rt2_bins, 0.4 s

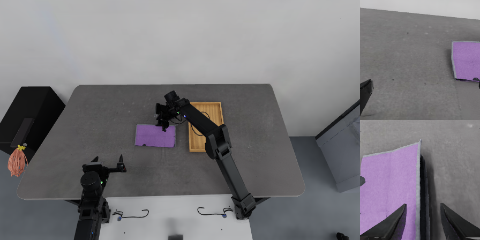R 447 80 81, 7 65 -75, 99 -12 0, 34. L 234 295 113, 95 -5 -31, -1 -99 10, 114. Camera -128 -29 981, 54 -1 -84, -2 -100 0

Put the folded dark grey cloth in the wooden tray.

0 134 127 133 128 128 128 166 128 128 128 128 128 128 1
